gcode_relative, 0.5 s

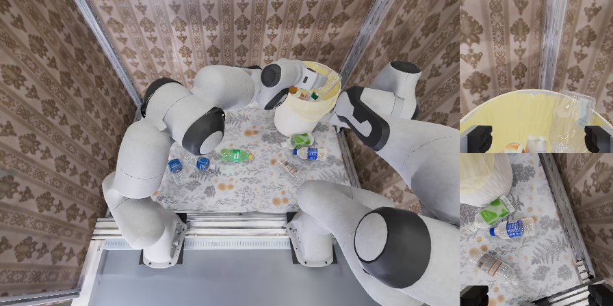R 272 -431 309, -2 -1 -100, -34 -94 2, 78. L 539 -298 370, 61 -66 -45, -70 -71 8, 76. Camera -169 6 952, 49 2 -87, 0 -100 -3

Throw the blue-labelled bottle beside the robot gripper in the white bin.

T2 G91 G1 X-27.7 Y130.4 Z-17.1 A5.0 B15.5 C12.5 S78.0
